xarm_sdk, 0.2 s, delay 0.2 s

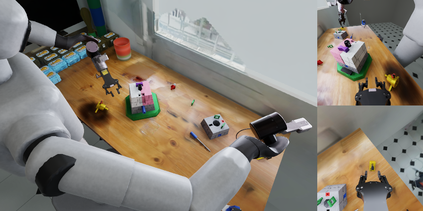R 559 -563 73, 37 -25 -90, -55 -84 0, 42. L 341 156 60, -14 -76 -64, -98 18 1, 29. Camera 49 -447 735, 45 43 -78, 69 -73 0
right.set_servo_cartesian([559.2, -563.1, 72.5, 179.8, -26.3, -33.2])
right.set_gripper_position(505)
left.set_servo_cartesian([341.4, 156.1, 59.8, 179.2, -50.3, -99.8])
left.set_gripper_position(347)

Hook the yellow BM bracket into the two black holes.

right.set_servo_cartesian([561.4, -566.7, 73.1, 180.2, -26.3, -34.2])
right.set_gripper_position(512)
left.set_gripper_position(349)
